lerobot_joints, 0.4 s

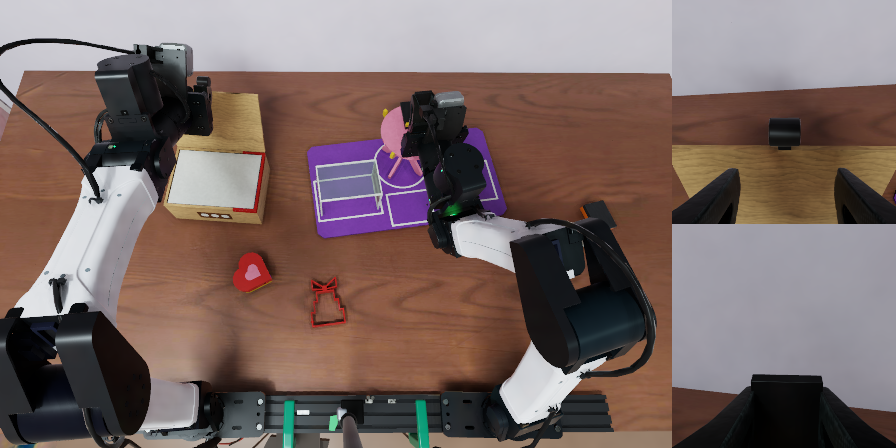R joints 18 112 50 64 9 0, 513 -122 216, 99 14 4, 14 -99 0, 29. L joints 3 95 74 -10 8 5, 500 266 251, 85 -7 -52, -8 -100 -1, 45. Camera 67 36 793, 35 -1 -94, 0 -100 1
{"right_j1.pos": 17.6, "right_j2.pos": 112.5, "right_j3.pos": 50.3, "right_j4.pos": 64.1, "right_j5.pos": 9.0, "right_j6.pos": 0.1, "right_grip.pos": 31, "left_j1.pos": 3.4, "left_j2.pos": 95.2, "left_j3.pos": 73.5, "left_j4.pos": -9.6, "left_j5.pos": 7.7, "left_j6.pos": 4.5, "left_grip.pos": 48}

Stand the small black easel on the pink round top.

{"right_j1.pos": 17.9, "right_j2.pos": 114.1, "right_j3.pos": 49.1, "right_j4.pos": 64.9, "right_j5.pos": 8.8, "right_j6.pos": 0.2, "right_grip.pos": 0, "left_j1.pos": 3.4, "left_j2.pos": 95.2, "left_j3.pos": 73.5, "left_j4.pos": -9.6, "left_j5.pos": 7.7, "left_j6.pos": 4.5, "left_grip.pos": 48}
